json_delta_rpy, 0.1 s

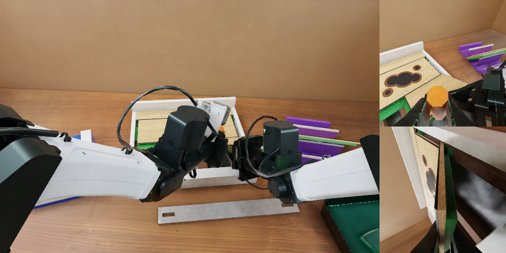R 431 -97 83, 74 46 -49, -52 -8 -85, 12. L 408 -58 161, 79 -50 -36, -51 -86 8, 18. Camera -19 8 590, 72 0 -69, 3 -100 3

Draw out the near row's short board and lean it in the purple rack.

{"right": {"position": {"x": -1.1, "y": 0.3, "z": 0.4}, "grip": 0.02}, "left": {"position": {"x": -7.6, "y": 5.9, "z": 2.2}, "grip": 0.02}}
